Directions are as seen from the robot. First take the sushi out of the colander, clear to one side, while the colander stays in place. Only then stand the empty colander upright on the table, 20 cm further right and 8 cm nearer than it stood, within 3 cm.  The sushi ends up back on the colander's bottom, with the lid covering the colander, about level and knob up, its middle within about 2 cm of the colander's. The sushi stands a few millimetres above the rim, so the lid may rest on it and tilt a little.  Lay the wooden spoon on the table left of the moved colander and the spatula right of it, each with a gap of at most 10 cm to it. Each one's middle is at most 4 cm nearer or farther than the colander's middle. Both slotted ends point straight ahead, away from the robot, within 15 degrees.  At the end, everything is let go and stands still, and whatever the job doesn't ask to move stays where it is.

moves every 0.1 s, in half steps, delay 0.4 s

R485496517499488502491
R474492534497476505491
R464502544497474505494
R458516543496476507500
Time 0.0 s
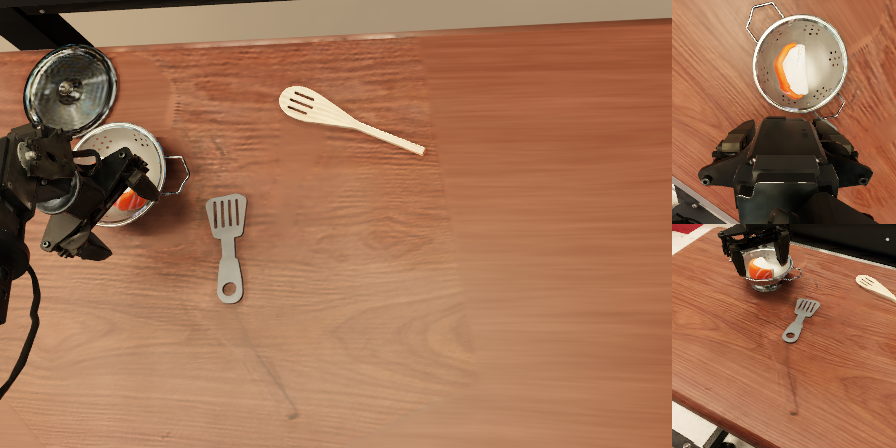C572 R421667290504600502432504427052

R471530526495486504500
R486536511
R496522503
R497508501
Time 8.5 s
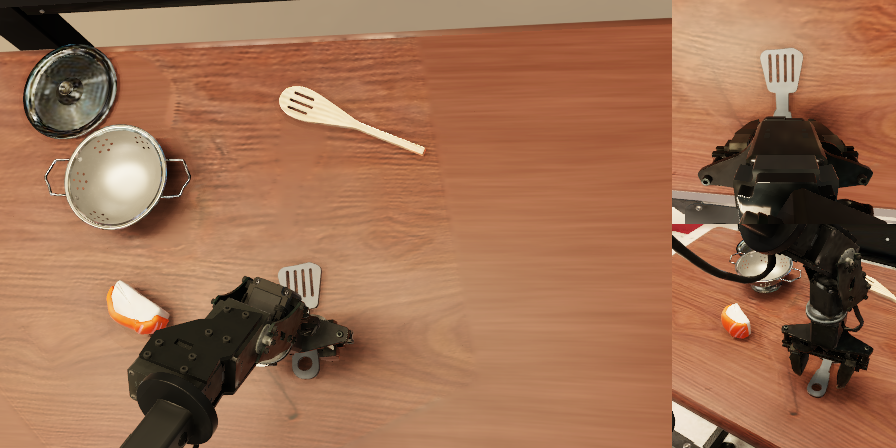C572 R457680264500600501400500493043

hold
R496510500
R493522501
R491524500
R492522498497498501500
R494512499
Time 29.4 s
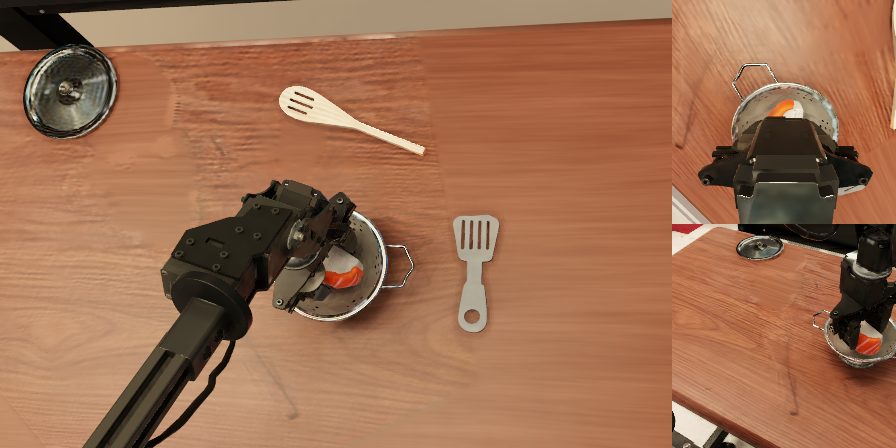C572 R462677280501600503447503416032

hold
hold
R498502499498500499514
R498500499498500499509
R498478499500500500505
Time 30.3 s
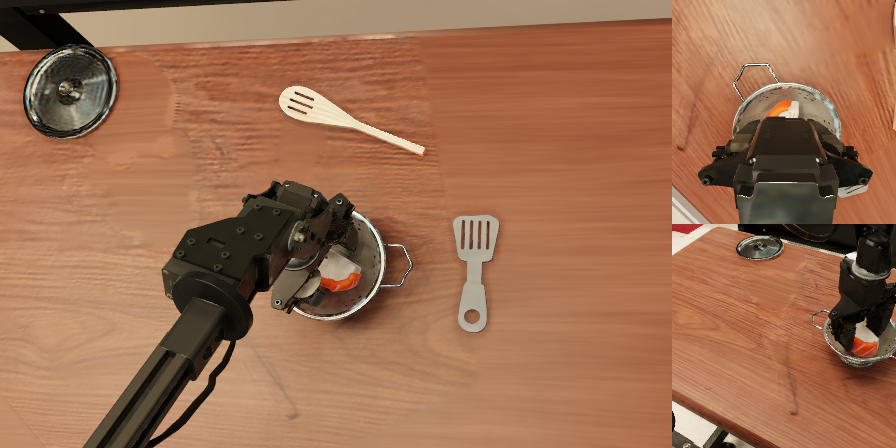C572 R462677280500600502446502416041

R406476569507518499500
R391494577506520501500
R385506576504522502500
R385512576503526504500
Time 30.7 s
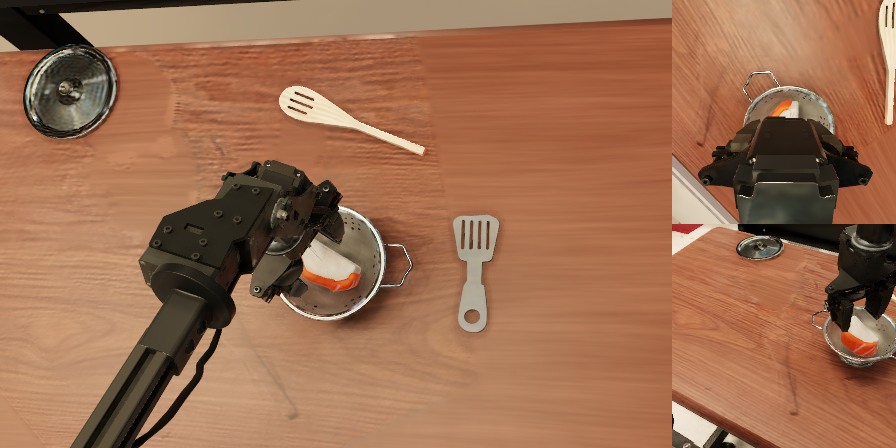C572 R459669282499600501441500420041

R382512577504528505500
R383512575504528505500
R384514573504528506500
R386514570502526505500
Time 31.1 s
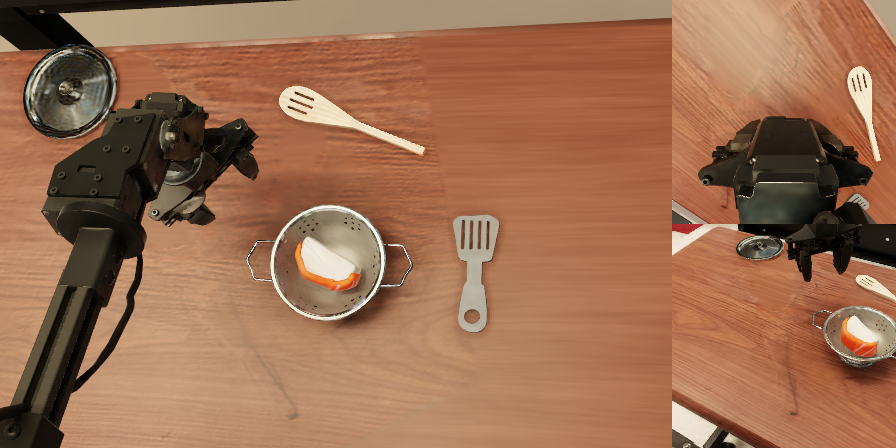C572 R440667297499600507425504433041

R389514567502524505500
R400516559503518504500
R413520552502514501500
R433528540500508500500
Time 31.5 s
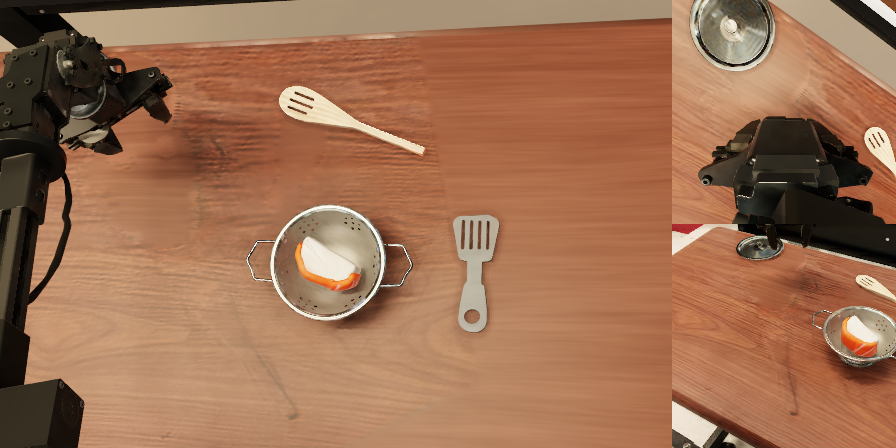C572 R419668313497599512412503453041

R449536530498504499500
R472536515
R487534507
R495516502
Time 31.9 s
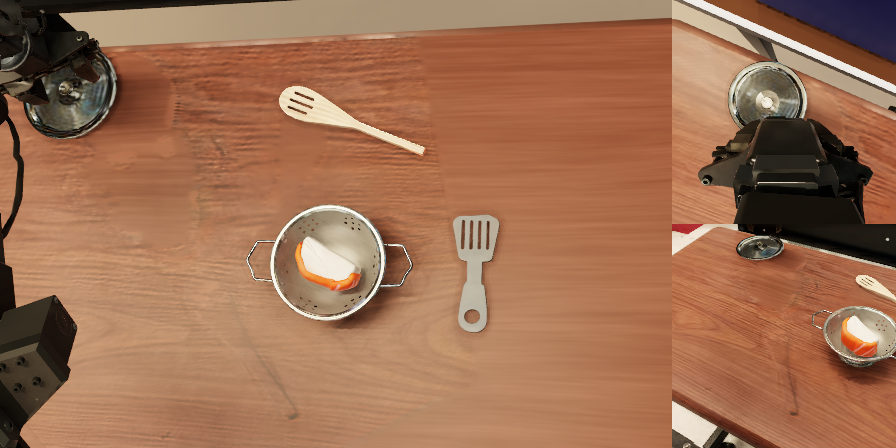C572 R401671325494599515406499466041

R496502503
R496496503
R497494501
R497494501
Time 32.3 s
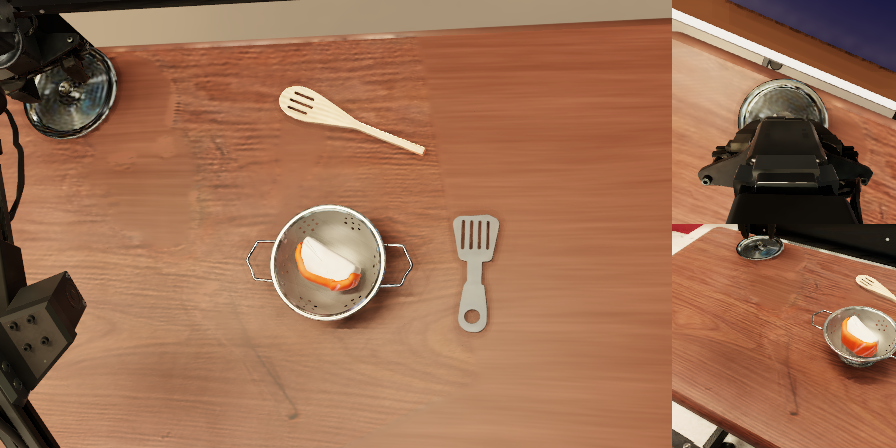C572 R397678327495599512406499467041

R497496501
hold
hold
hold
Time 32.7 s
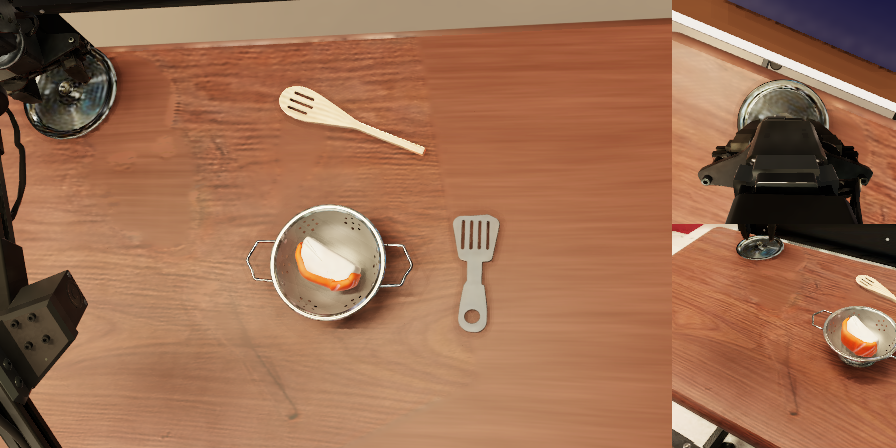C572 R396678327494599512405499467041

hold
hold
R504514500496502498500
R506528496492502498500
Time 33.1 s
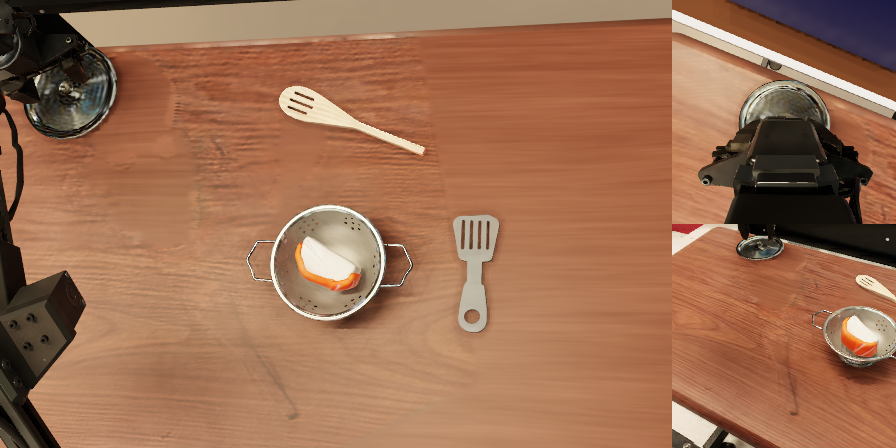C572 R396678327495599512405499468041

R508536497490500497500
R509534496490500497500
R506520496495500497500
R504508497
R504508497
R505508498
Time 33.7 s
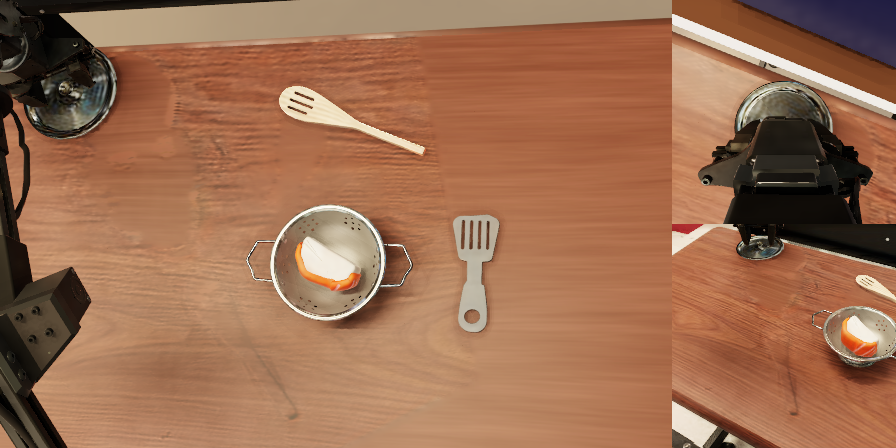C572 R396682328496599510405500468041

R504506500
R503504499
R504506497
R501506498
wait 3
R501502498500500500466
R501502498499500502466
R499498502499500502479
R499498502500502500493
R498500499500500500493
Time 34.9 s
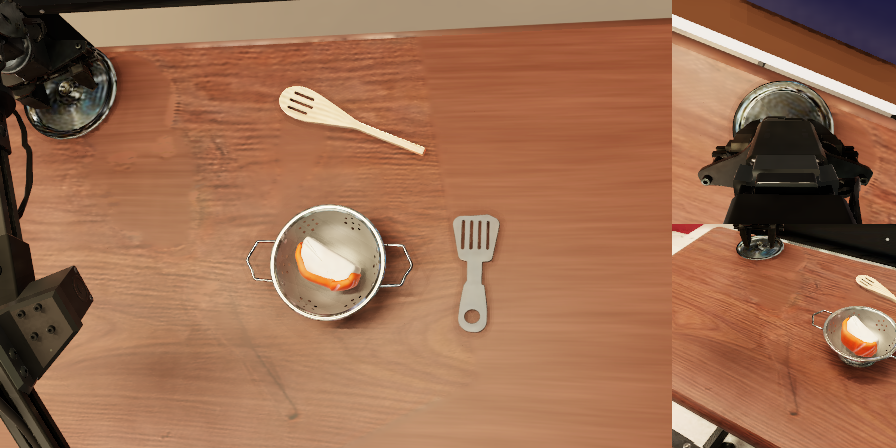C572 R396682328497599509405500468034

R499502497499500502493
hold
hold
hold
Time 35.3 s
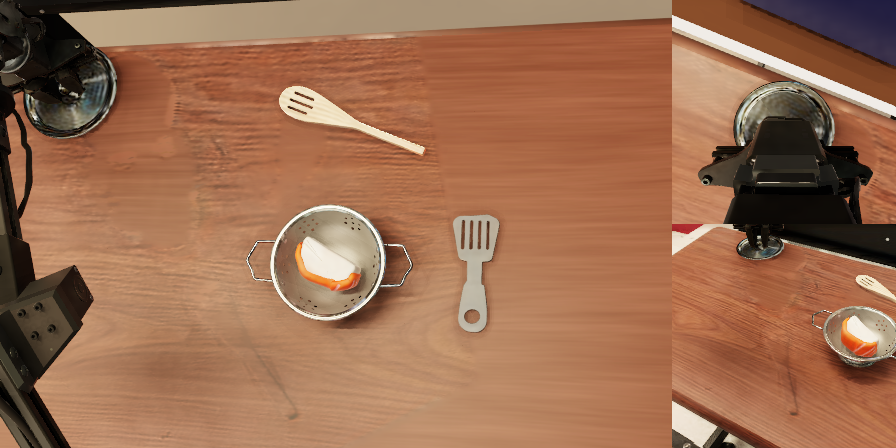C572 R396682328497600509405500468014

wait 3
R505476496
R512458490
R543444473503508499490
R571440453502516501490
R596438444505526503490
R614444439508534502490
R618456432506538501490
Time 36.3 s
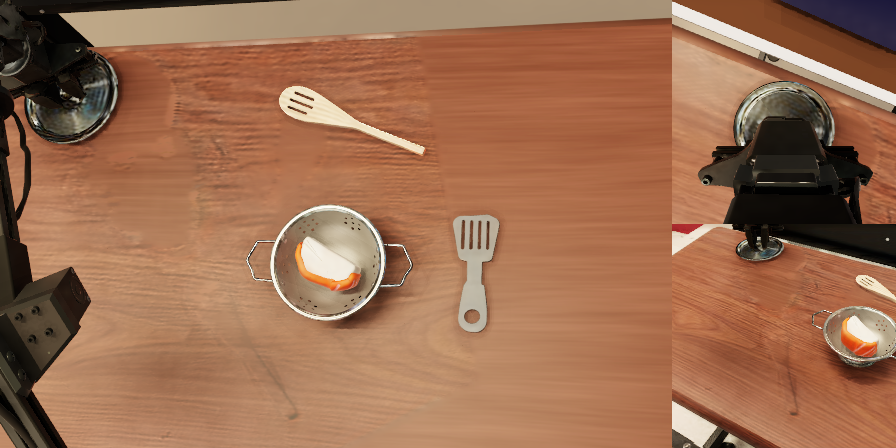C572 R397682324498600505405500468014

R616458431506540501490
R616458431506542501490
R618460432506542501490
R617462434507540499490
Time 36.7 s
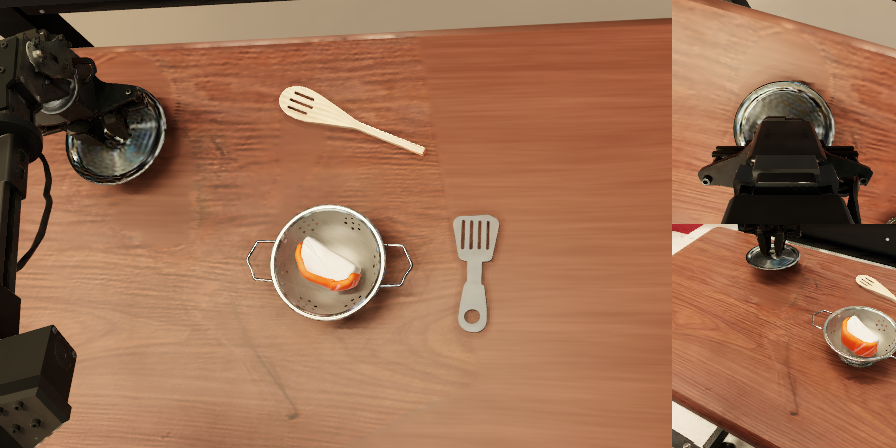C572 R415675311499600504401500483014

R615464433507538499490
R605468439507534499490
R597474446508528497490
R580490458508518497490
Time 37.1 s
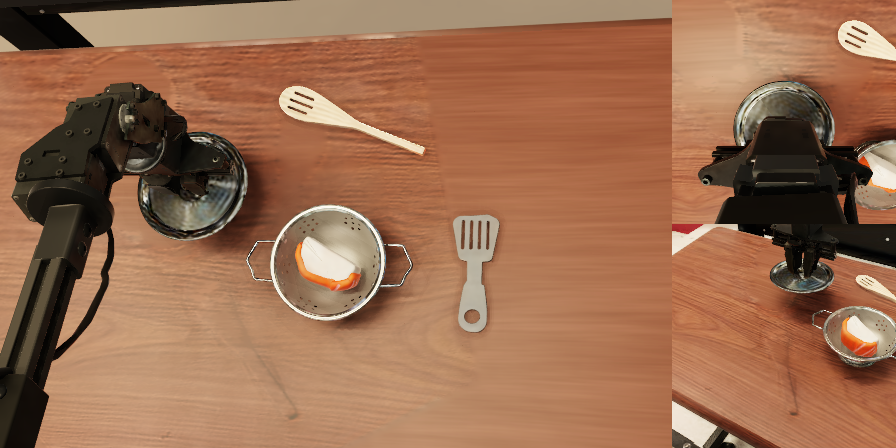C572 R437670297500600503400499509014

R566502464505512498490
R542512479505506498490
R524516492505504498490
R512508499
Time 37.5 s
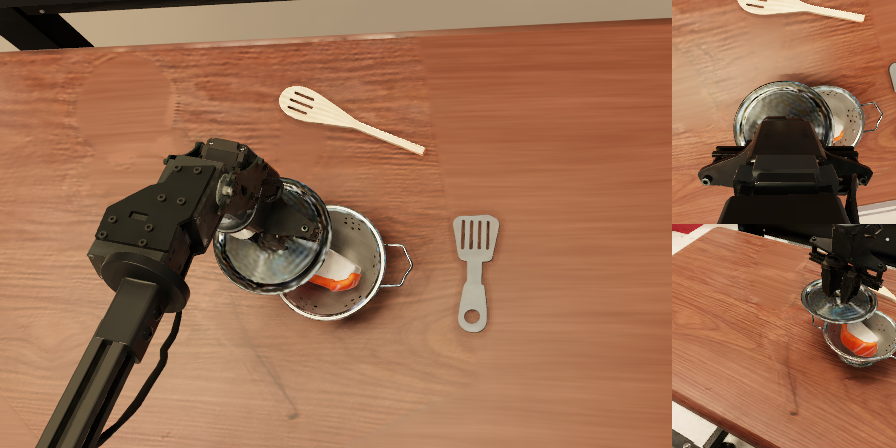C572 R455667285500600504404499529014

R505500503
R504494505
R504494505
R504494505
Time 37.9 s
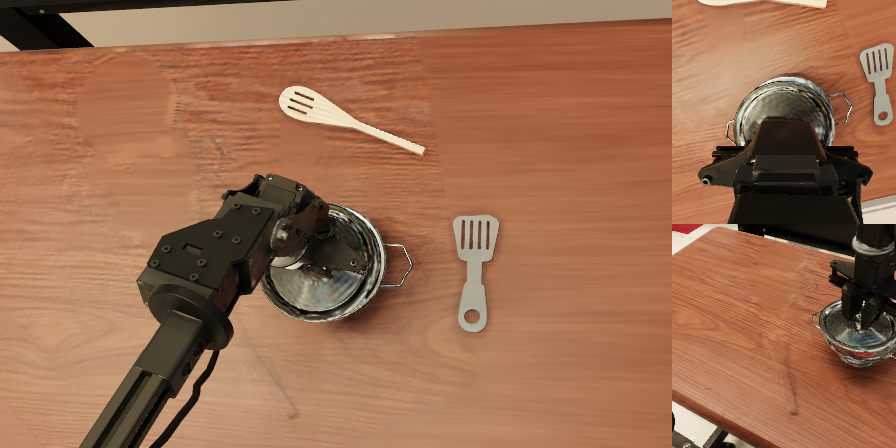C572 R462670281501600506406499533014

R504494505
R503498504
R501498503
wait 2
R499508502
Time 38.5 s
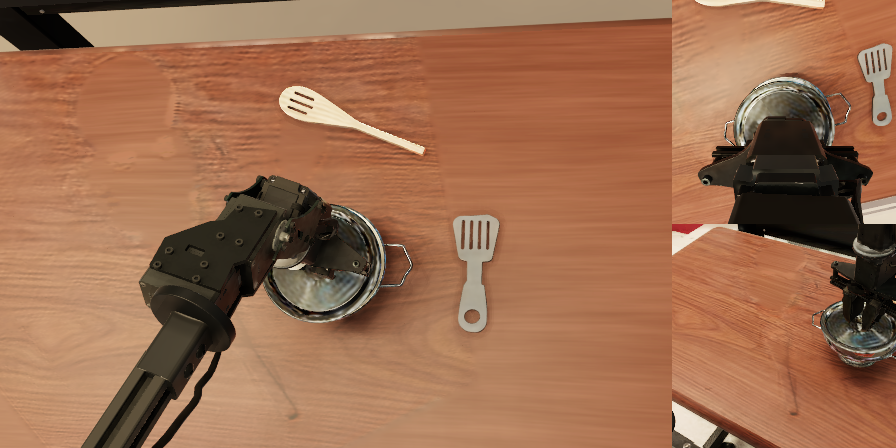C572 R463670281502600506406500533014

R498514504501496498490
R496516503
R496516500
R496512498
R496506498
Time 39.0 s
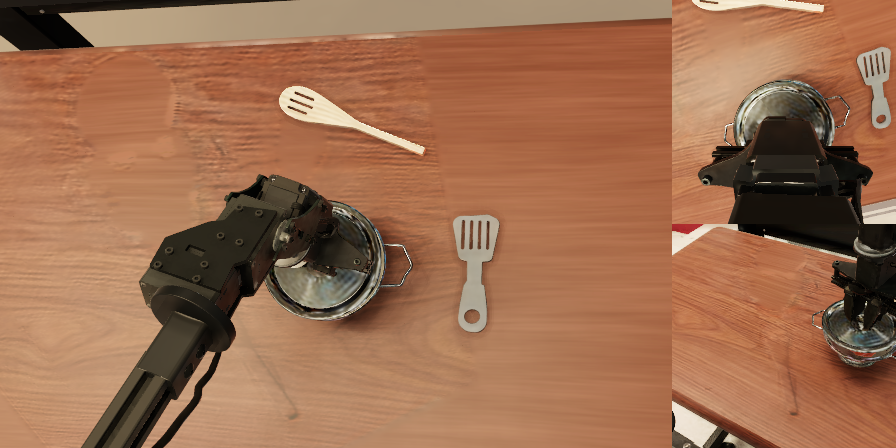C572 R463670282502600508405500533014

R498502499
R498502499
hold
R497502501
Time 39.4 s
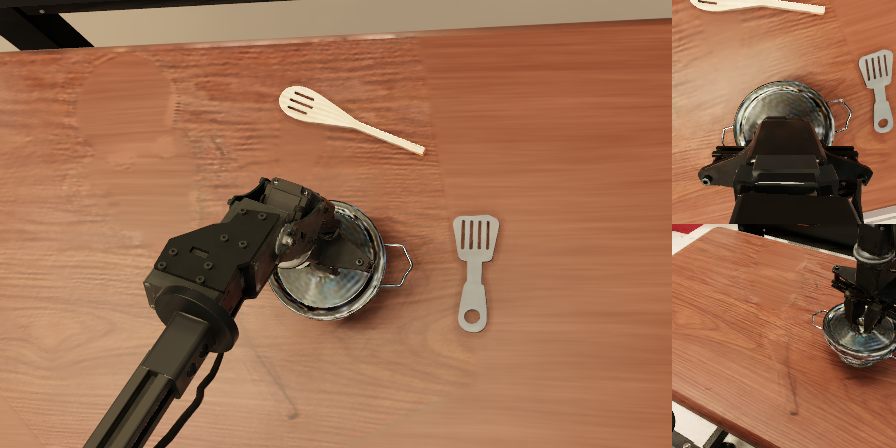C572 R463671282503600509405500532014

R498502499
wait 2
R498502499498498499526
R498502499498500499526
R500480504498500499520
R503456508
R510452532498476499500
R517454558499452497500
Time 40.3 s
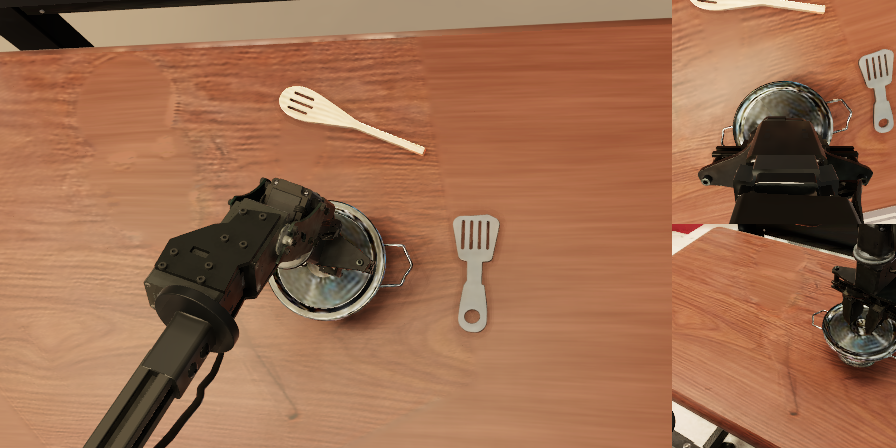C572 R463672282503600509405500532027

R519472564498432495500
R516496557493418496500
R513506554493414496500
R511508553495414497500
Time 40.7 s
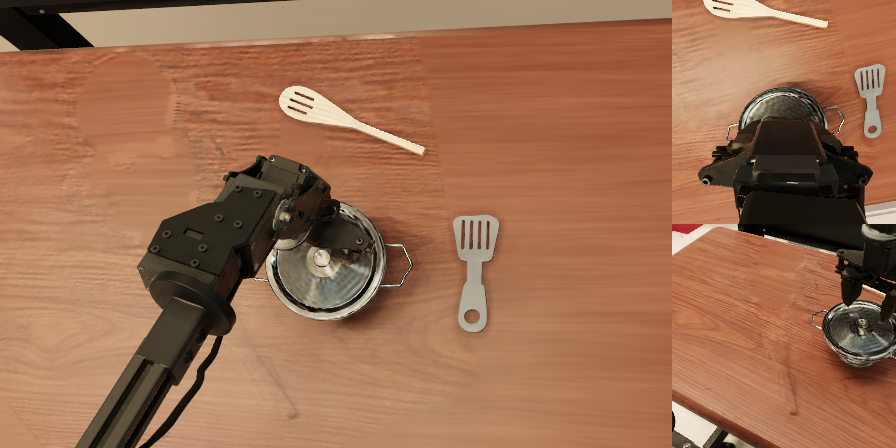C572 R464665285502600508402501520039

R509512552494414499500
R510516555494414499500
R512532556494422499500
R509546556494430499500
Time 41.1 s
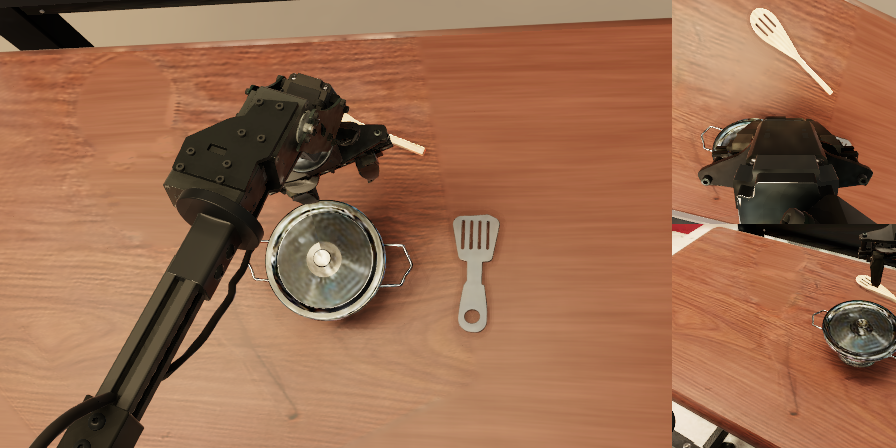C572 R468664297502600506408504461039

R505560539496462500500
R499566520497492501500
R496552507
R496538503
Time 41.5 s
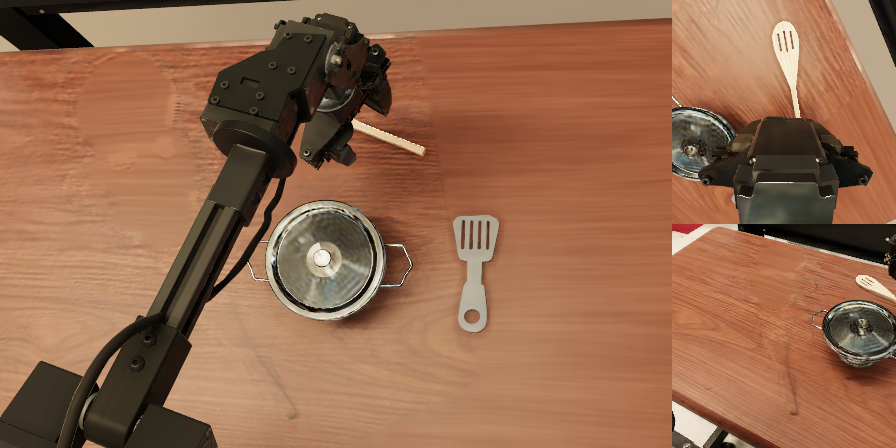C572 R471667307501600504446504416039

R496518503
R495508502
R495500502
R495500502
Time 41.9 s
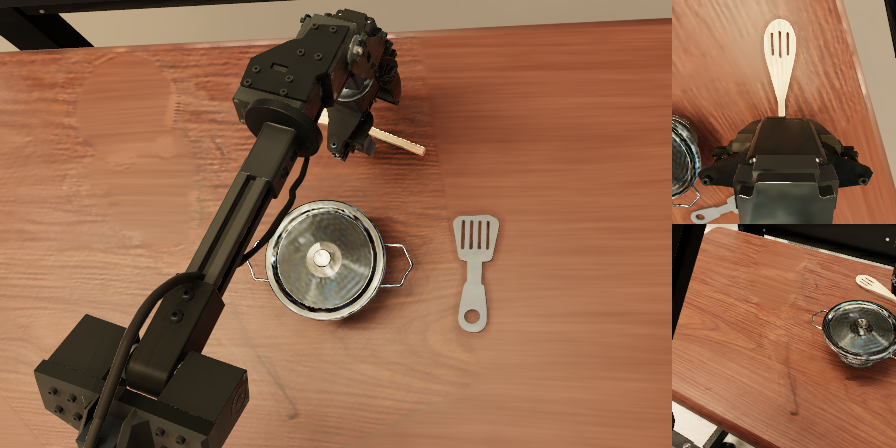C572 R472677311501600503455503411039

R495500502
R496500503
hold
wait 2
R499514502
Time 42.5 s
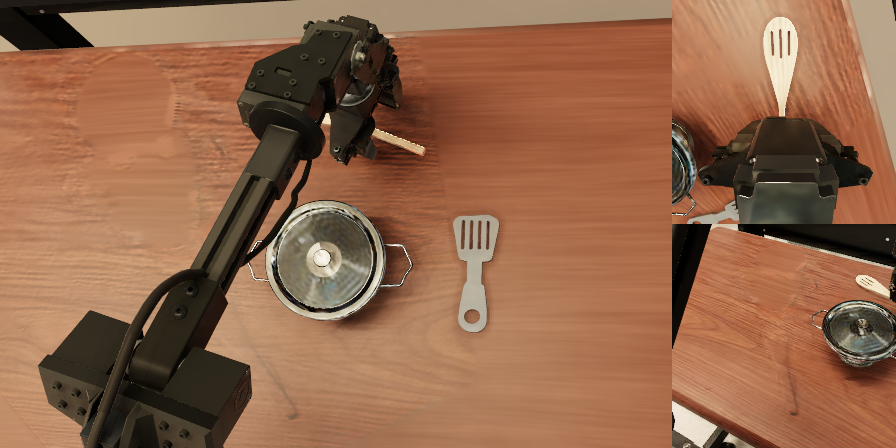C572 R472679311501600502455502411039

R500526500500498500500
R500530496
R500528496
R501514498
R501506498
R499504497
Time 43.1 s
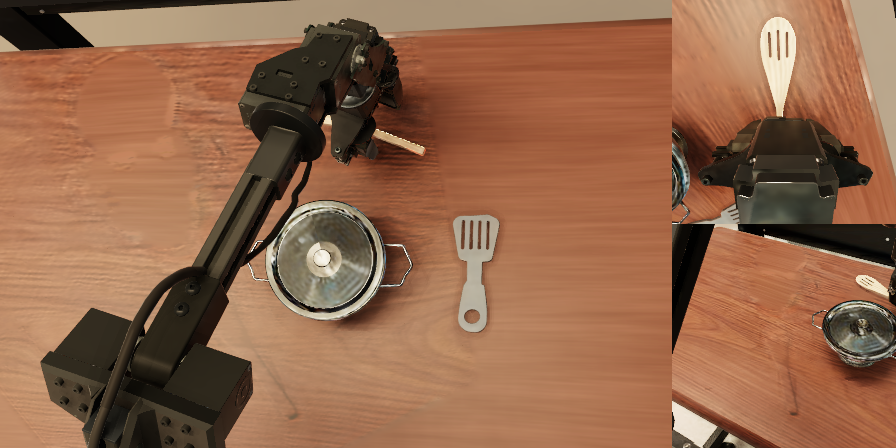C572 R471682312501600503456503410039

R501504498
R501504498
R501504498
R499504497
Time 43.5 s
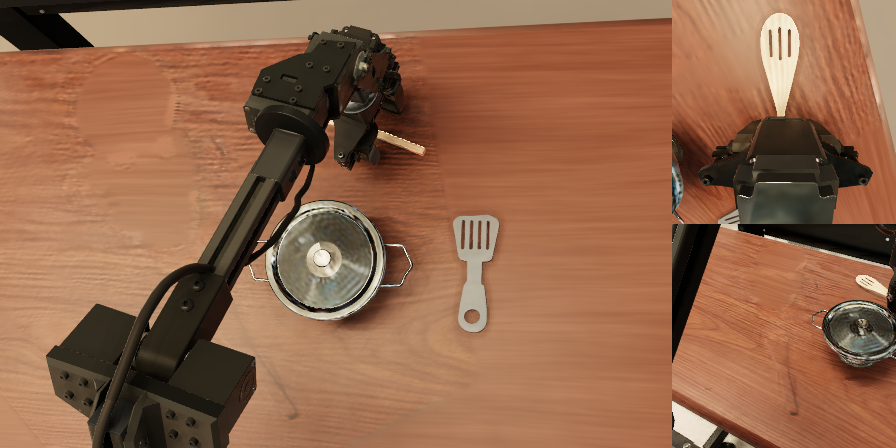C572 R471684312501600503456503410039

R499502497498500499461
R501502498498500499461
R500500500498500499474
R500502500498500499494
R500502500500500500494
R500502500500500500494
hold
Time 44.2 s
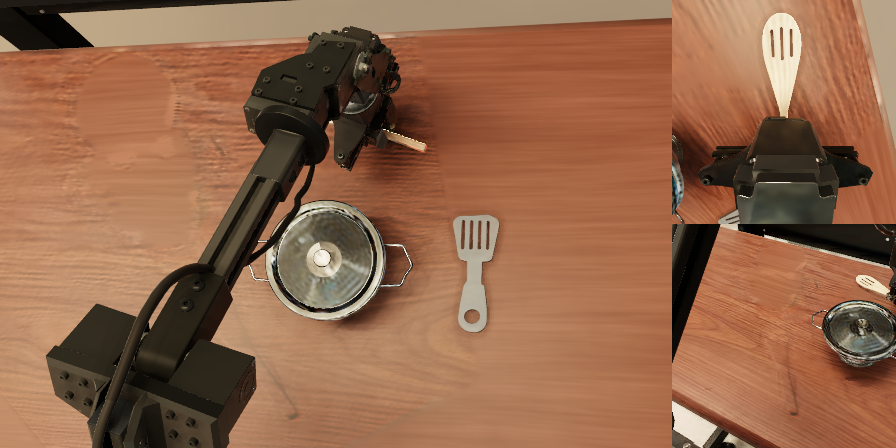C572 R471684311501600503456503410007

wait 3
R500480500
R500460500
R498430499
R497406496
R480404483505514498494
R462412465505526498494
R435438438503548499494
R419464421502566501494
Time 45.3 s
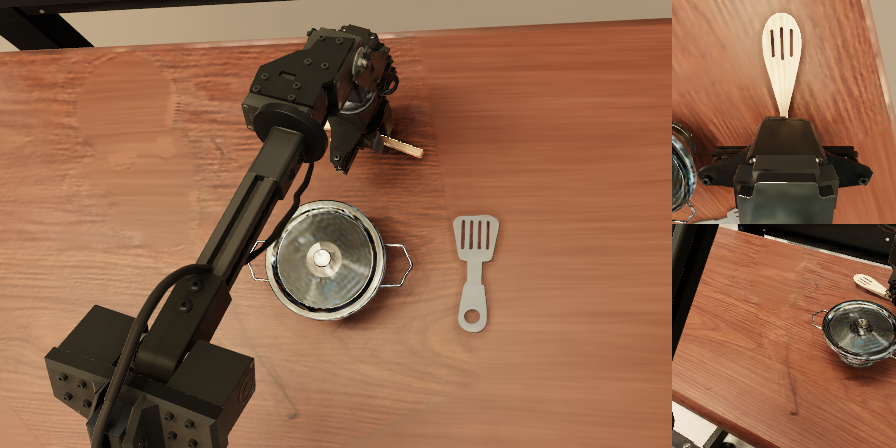C572 R471680310499600498456498410007

R415474416503572499494
R415476421505576498494
R413480420504574500494
R414482418504572500494
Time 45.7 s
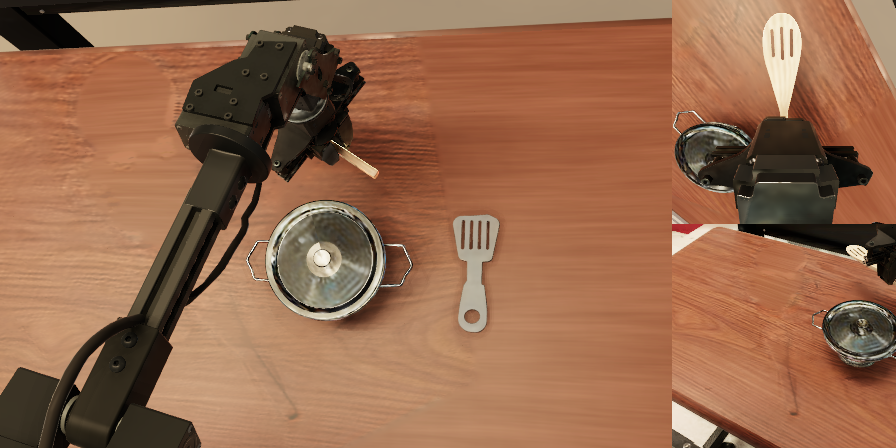C572 R462668301499600498433498426007

R421496426504560500494
R428512434504548500494
R451538455504524500494
R471554474504504500494
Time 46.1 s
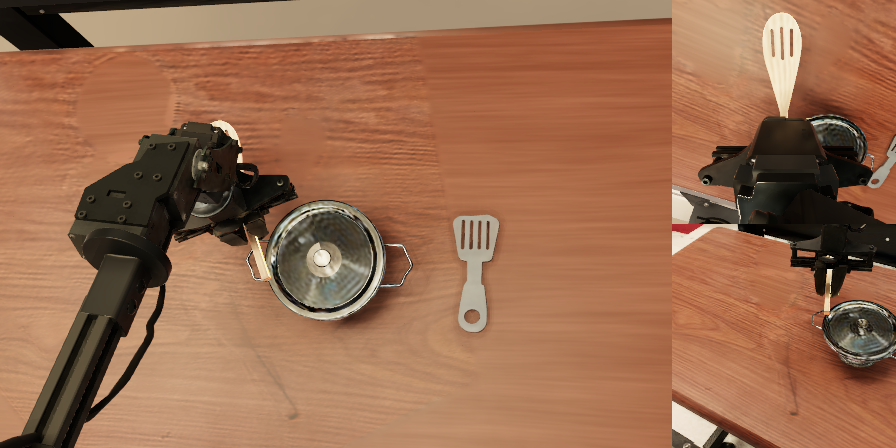C572 R446667285499600498403499475007

R487556486
R494550495
R499542497
R498530499
